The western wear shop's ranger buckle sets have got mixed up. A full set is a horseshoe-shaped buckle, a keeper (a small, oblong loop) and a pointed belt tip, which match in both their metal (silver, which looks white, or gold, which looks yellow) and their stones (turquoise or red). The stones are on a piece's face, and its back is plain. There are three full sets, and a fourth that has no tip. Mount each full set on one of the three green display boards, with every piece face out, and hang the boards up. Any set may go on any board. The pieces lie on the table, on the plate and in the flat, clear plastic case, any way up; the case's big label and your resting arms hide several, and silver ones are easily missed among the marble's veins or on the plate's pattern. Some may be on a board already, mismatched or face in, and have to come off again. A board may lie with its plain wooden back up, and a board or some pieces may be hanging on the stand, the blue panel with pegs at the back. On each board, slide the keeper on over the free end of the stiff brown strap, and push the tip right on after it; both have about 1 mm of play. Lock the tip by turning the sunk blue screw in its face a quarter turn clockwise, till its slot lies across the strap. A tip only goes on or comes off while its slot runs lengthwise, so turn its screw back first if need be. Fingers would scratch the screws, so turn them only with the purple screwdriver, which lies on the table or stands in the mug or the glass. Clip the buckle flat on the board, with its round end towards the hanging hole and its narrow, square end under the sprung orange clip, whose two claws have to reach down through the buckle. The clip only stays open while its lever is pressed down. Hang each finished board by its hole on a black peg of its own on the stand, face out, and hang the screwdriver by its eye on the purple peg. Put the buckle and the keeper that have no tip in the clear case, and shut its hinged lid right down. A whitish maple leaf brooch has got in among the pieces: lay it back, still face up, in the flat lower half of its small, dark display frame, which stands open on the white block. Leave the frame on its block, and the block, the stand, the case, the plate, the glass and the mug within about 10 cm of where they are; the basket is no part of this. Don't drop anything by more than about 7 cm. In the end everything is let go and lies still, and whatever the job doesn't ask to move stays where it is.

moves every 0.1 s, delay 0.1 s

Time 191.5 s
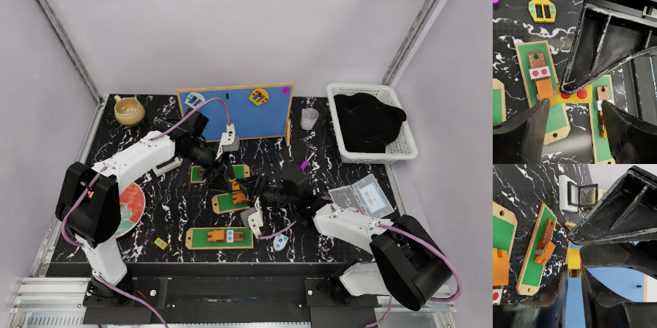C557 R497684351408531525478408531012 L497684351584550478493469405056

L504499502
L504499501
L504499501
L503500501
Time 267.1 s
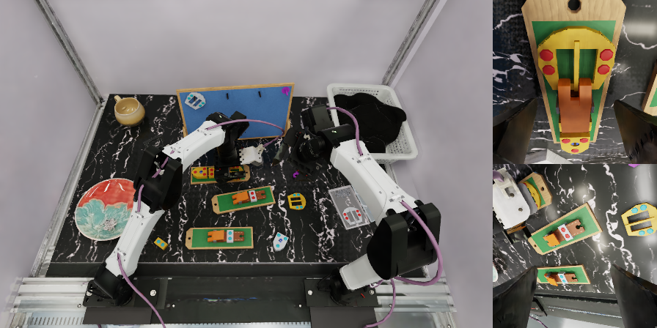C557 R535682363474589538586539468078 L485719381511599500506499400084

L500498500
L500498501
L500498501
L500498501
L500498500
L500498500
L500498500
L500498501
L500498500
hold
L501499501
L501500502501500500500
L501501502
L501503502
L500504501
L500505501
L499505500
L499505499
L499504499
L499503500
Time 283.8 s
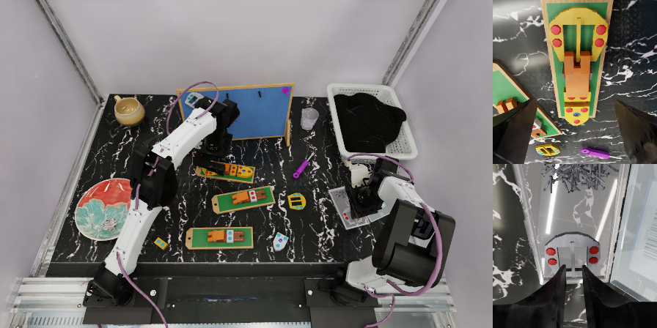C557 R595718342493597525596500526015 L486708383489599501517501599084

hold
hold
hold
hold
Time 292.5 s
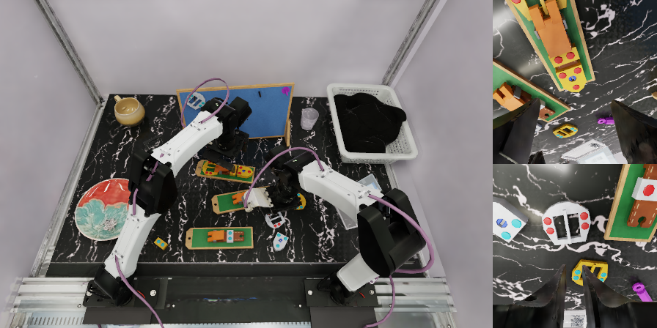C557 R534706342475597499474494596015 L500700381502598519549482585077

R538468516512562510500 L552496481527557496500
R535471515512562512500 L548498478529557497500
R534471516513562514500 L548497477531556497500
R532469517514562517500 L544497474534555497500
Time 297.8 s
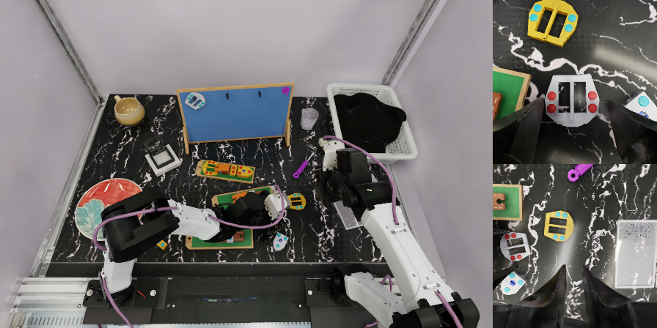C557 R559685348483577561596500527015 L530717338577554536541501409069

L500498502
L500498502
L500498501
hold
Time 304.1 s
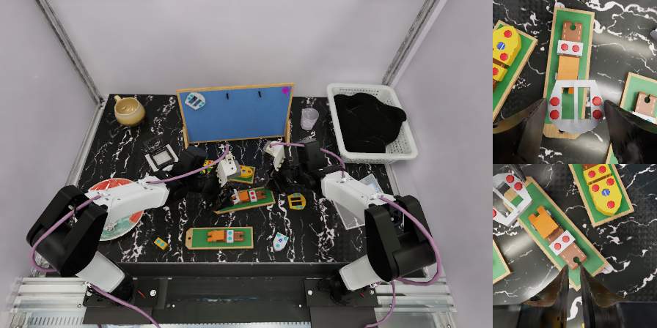C557 R518703360424558527541511591009 L492703352577560520530493405061

R455510486515467515500 L485524504512510494490
R472500490511479511500 L500519506512508495490
R482494493508486508500 L507519505509506497490
R488491494505491507500 L508511506508504497490
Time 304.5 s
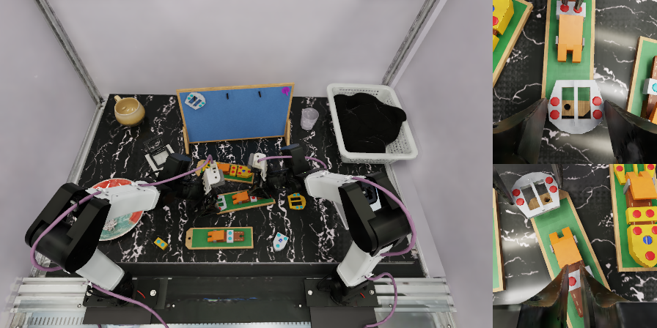C557 R506709358413548510514504599009 L484712350579559516524494403061

R490491494503493506500 L508504507508504497490
R490492493502494505500 L507499507508503497490
R491493493501494504500 L506498506507503497490
R492495493501495503500 L505499506506503497490
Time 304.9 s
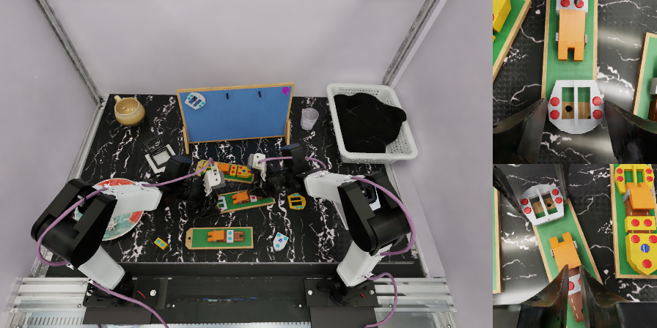C557 R505707358412546509511501599009 L485714351579559516523495403061

R495496495500496502500 L505499506506503497490
R497497498 L505499504506503497490
L504499503505502498490
L503498502503501498490
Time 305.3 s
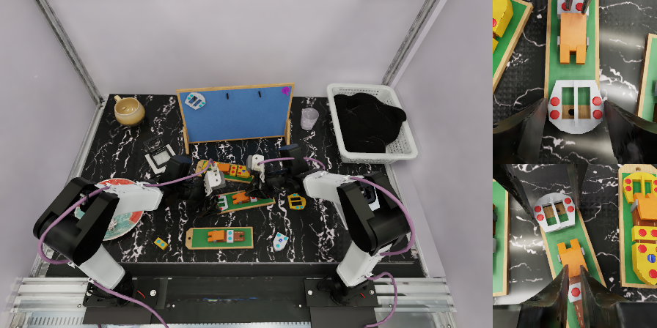C557 R503706356410543505506501600009 L485714351581557517522498402061

L502498502
hold
hold
hold
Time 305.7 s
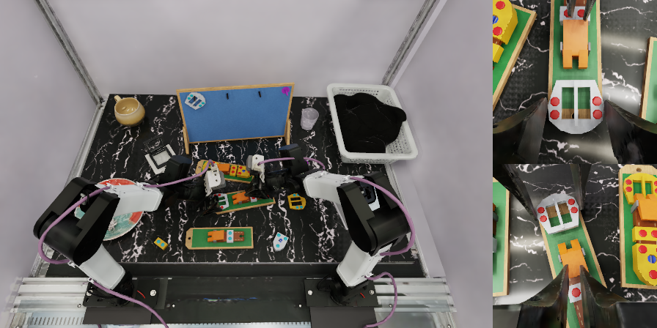C557 R503706356410543505506501600009 L486714352582555518521501402061

L499502499
L499501499
hold
hold
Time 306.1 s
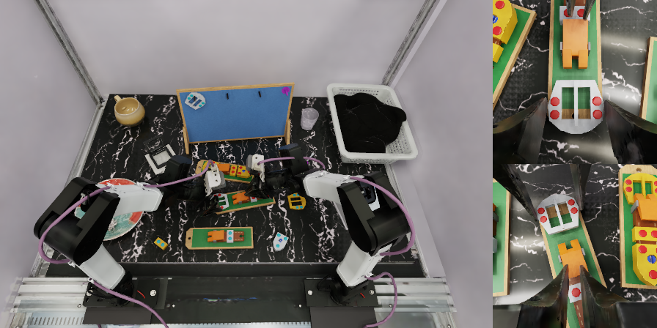C557 R503706356410543505506501600009 L486714352582555518521500402061

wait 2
R501503503502501501500 L500500500500500500490
R500505505504501502500 L502500501
R502512504503501502500 L503502502501500499490
R504520501 L504504503
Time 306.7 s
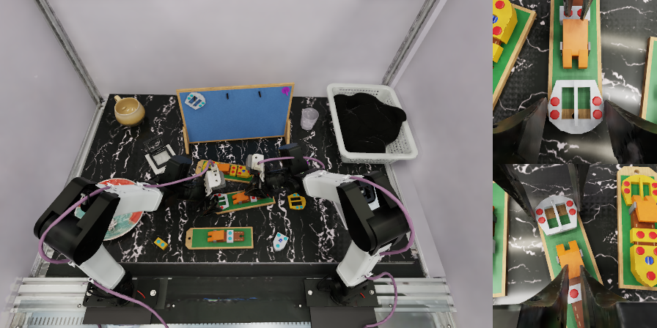C557 R503706357410543506506500600009 L486714352582555518521500402061

R508527495497502499500 L506505503502501499490
R510530491495503497500 L507504503
R511528490494503496500 L508502503
R515534487492504494500 L508500503
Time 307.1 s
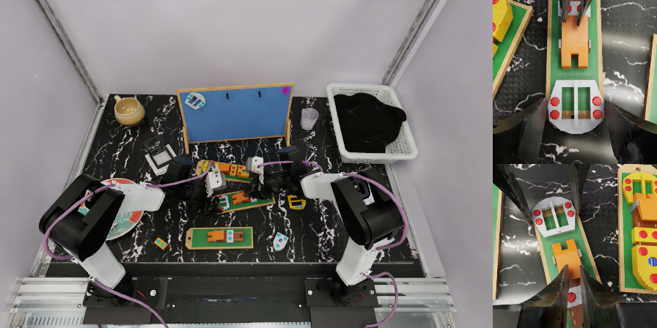C557 R502710357409541506505498600009 L487716352581556517520500402061

R515535486491504493500 L507499503
R516534485490504492500 L506499503502499499490
R515532485490504493500 L504499503
R515530485490504493500 L503499504
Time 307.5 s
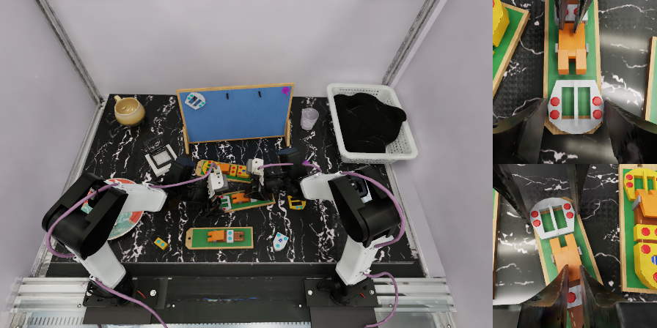C557 R503712357409541506506498600009 L488717352582555516519500402061

R515530485490504493500 L502499504
R515530485490504492500 L502499504
R515530485490504492500 L502499504
R515530485490504492500 L501499504
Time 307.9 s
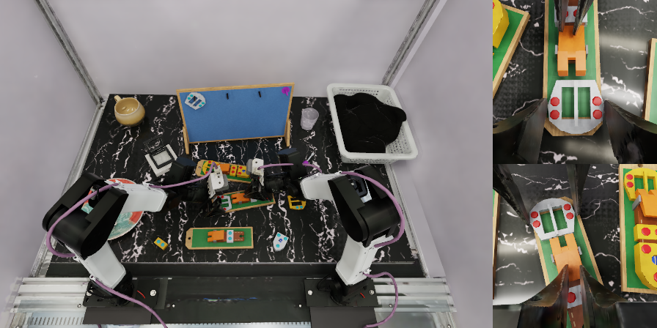C557 R503712357409541506505498600009 L489717352582554516519500402061

R515530485490504492500 L500500503
R515530485490504492500 L500500503
R515530485490504492500 L499501502
R515530485490504492500
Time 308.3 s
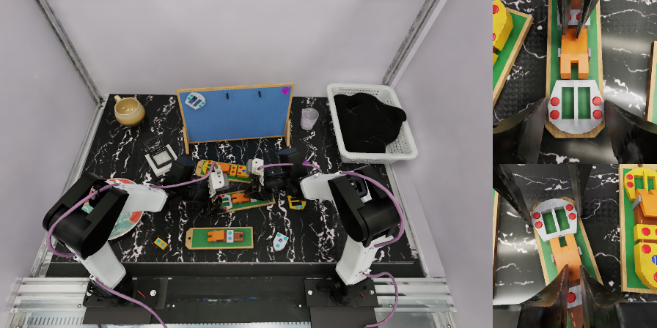C557 R503712357409541506505498600009 L489716353582554518520501402061

R515530485490504492500
R515530485490504492500
R515530485490504492500
R515530485490504492500 L500500500
R515530485490504492500
R515530485490504492500 L502500500
R515530485490504492500 L503500501
R515530485490504492500 L504500501
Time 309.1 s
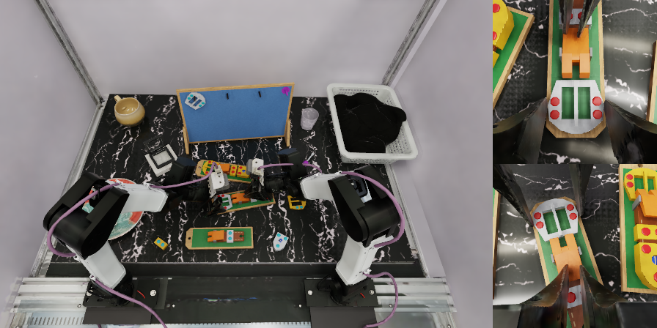C557 R503712357409541506505498600009 L489717353582554518521501402061

R515530485490504492500 L506499502
R515530485490504492500 L507498503
R515530485490504492500 L509498503
R515530485490504492500 L510498504
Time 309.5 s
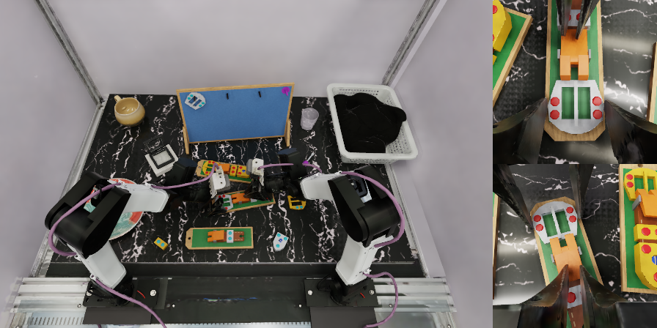C557 R503712357409541506505498600009 L490717353582554518520501402061

R515530485490504492500 L510498504
R515530485490504492500 L509498504
R515530485490504492500 L507498504
R515530485490504492500 L505498504
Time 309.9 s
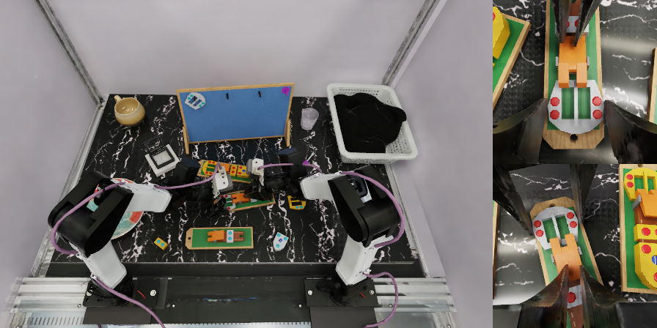C557 R503712357409541506505498600009 L492717353582554518520501402061

R515530485490504492500 L504498504
R515530485490504492500 L503498504
R515530485490504492500 L503498504
R515530485490504492500 L503498503
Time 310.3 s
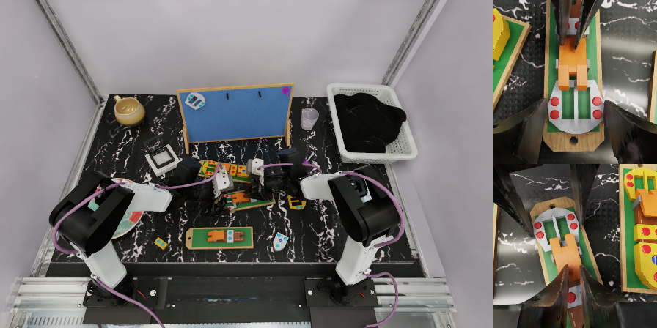C557 R503712357409541506505498600009 L492717353582554518520501402061

R515530485490504492500 L501498502
R515530485490504492500 L500498501
R515530485490504492500 L500498500
R515530485490504492500 L500498500
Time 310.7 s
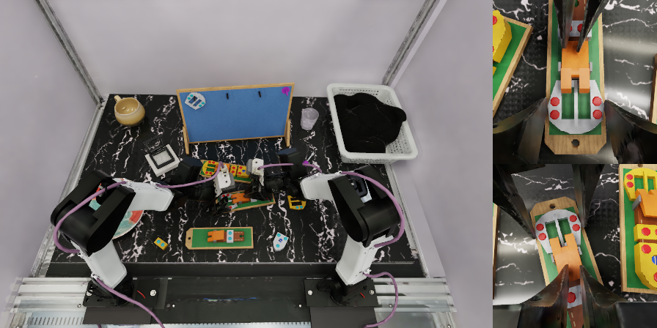C557 R503712357409541506505498600009 L493717354582555518521501402061

R515530485490504492500
R515530485490504492500
R515530485490504492500
R515530485490504492500
R515530485490504492500
R515530485490504492500
R515530485490504492500
R515530485490504492500
R515530485490504492500
R515530485490504492500
R513527485491503493500
R511524485491503494500
R509518486493502495500
R507512488494502496500
R506506490495501497500
R504501492496501498500
R503494492496501499500
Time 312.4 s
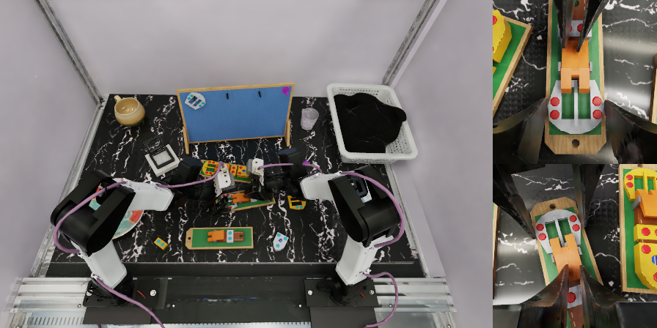C557 R503711357409541506505498600009 L493717354582555518521501402061

R503490492496501498500
R504490494497501498500
R503486497
R502487500
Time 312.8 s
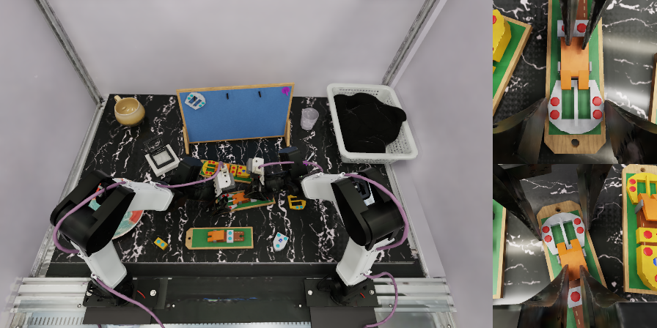C557 R503709356409541504504500600009 L493717354582555518521501402061

R501487502
R502490501
R502492501
R501492502503502500500
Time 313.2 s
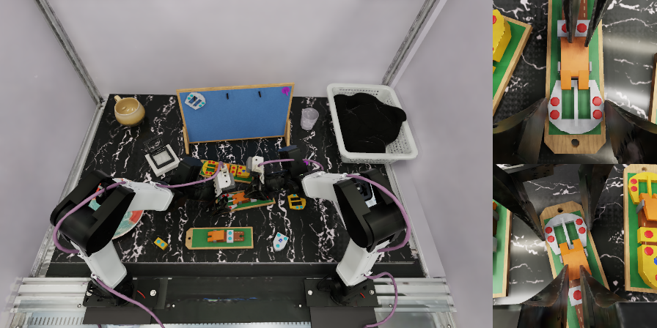C557 R503708355409542503504502600009 L493717354582555518521501402061

R501491502503502500500
R501492502503502500500
R501496501
R501502499
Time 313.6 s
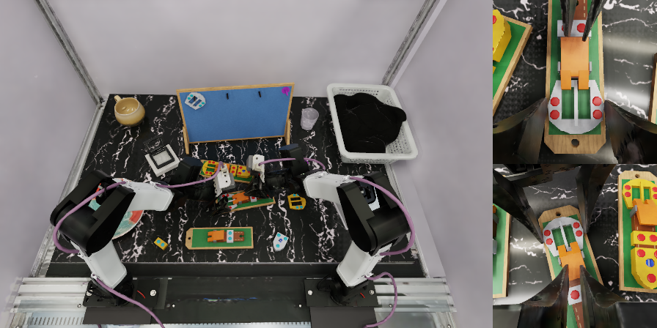C557 R503705356409541505505499600009 L493717354582555518521501402061

R501505498
R501504498
R501504498
R501503498
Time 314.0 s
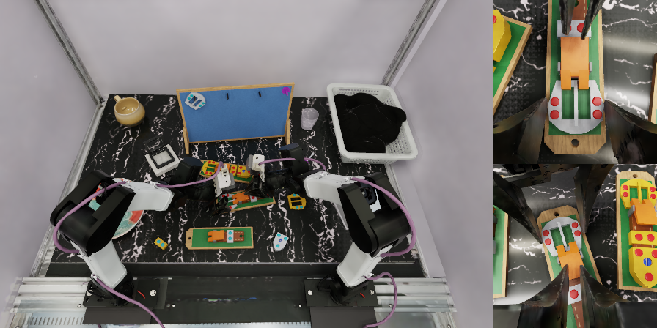C557 R503705356409542506506499600009 L493717354582555518521501402061

R500503499
hold
hold
hold
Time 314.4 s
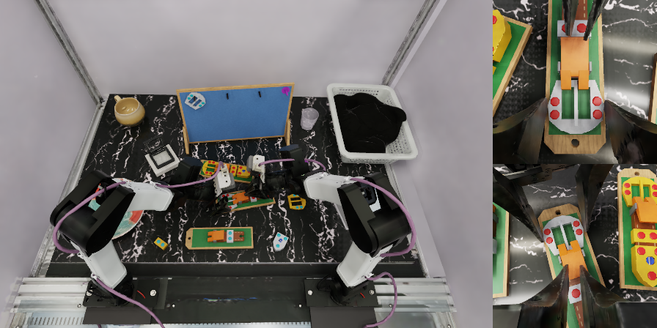C557 R503706356409542506506499600009 L493717354582555518521501402061

hold
hold
hold
L500500500500500500518
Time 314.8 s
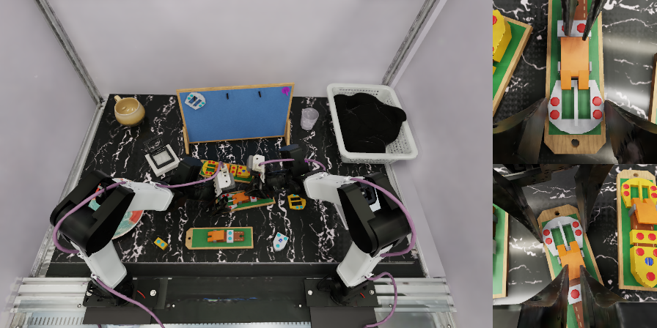C557 R503706356409542506506499600009 L493717354582555518521501402061

L500500500500500500517
L500500500500500500515
hold
L500503500
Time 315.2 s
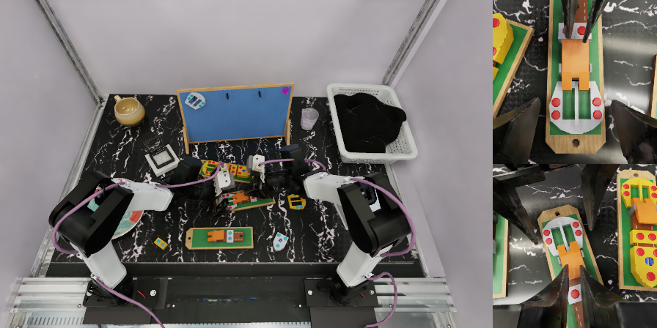C557 R503706356409542506506499600009 L493716354582554518521502402077

L500503500
L500503500
L500502500
L500502500
L500503500
L500502500
L500502500
L500502500
L500502500
L500502500
L500502500
hold
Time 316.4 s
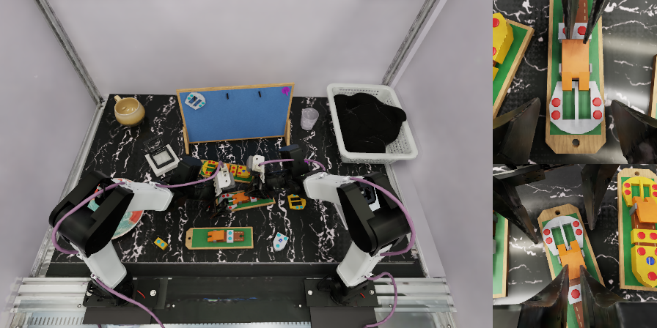C557 R503706356409542506506499600009 L493716354582554518521501402077

hold
hold
hold
R509506501492506493540 L492492494497500502500
R518512502484513486540 L484483489494500503500
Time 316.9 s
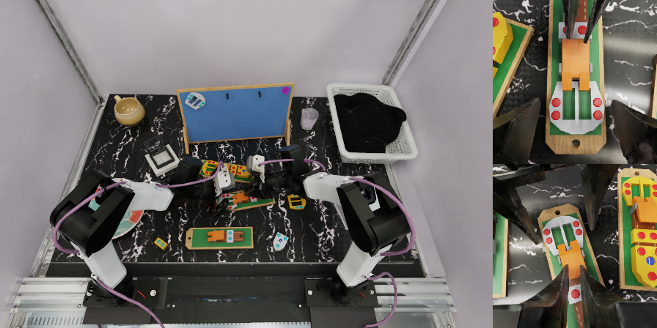C557 R503706356409542506506499600015 L493716354582555518521501402077

R530514505474523478540 L482467493497500501500
R539510511469531472537 L484450500503500498500
R548507511466537468532 L489459503504500498500
R557508507464541466518 L493477500
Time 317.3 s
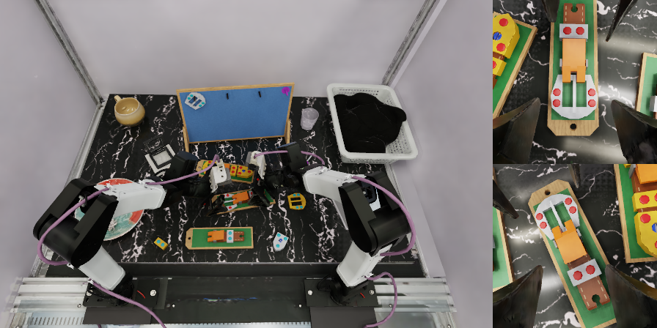C557 R509710357420559510525517596075 L490707354582555518522500402077

R566509499463545463500 L494496494
R570509491463546461500 L494503493498501502500
R572503485465546460500 L495502495
R574496482468546459500 L495500496
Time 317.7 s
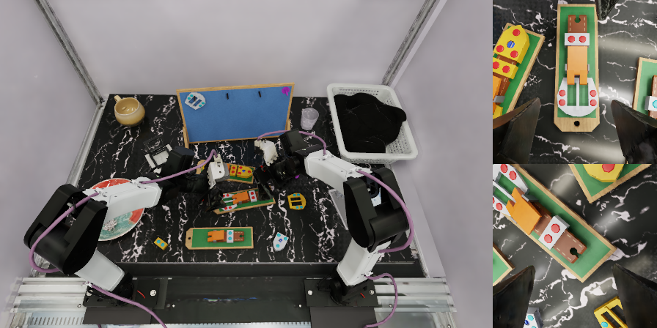C557 R524712360448584514565528570084 L489704354582554518521501402077

R572491481473545460500 L496500497
R570488480477543461500 L496499497
R555490484483536469500 L498499498
R541492489488530477500 L498499498
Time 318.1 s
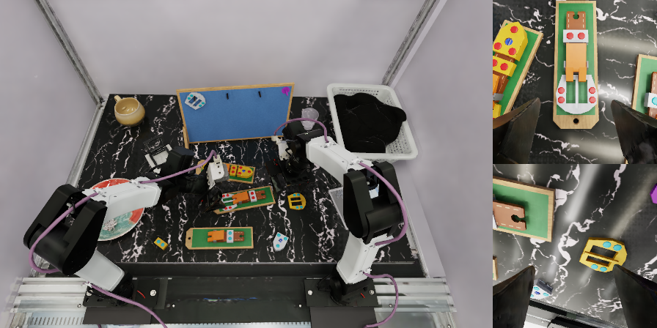C557 R541711358484598506593514533084 L489704353582555518521501402077

R527494493493520485500 L499501498
R518494496496512491500 L499503498
R513493498498507494500 L499503498
R511493500498505495500
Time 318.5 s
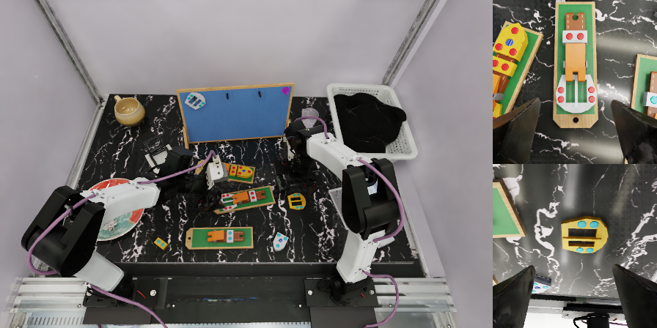C557 R547711355496600500599504515084 L488704353582555518521501402077

R510493501499504496500
R510493501499503496500
R509494500499502497500
R506496499
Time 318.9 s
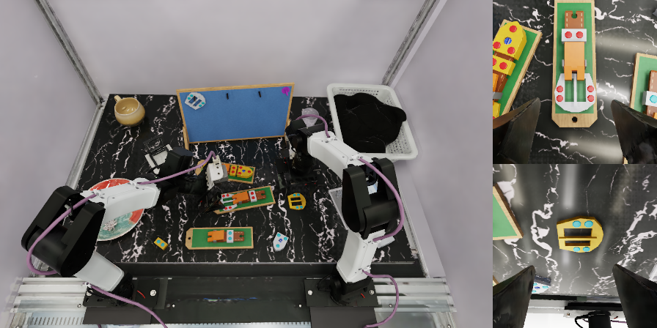C557 R548710356498600500599501512084 L488704353582555518521501402077

R503498499
hold
hold
hold
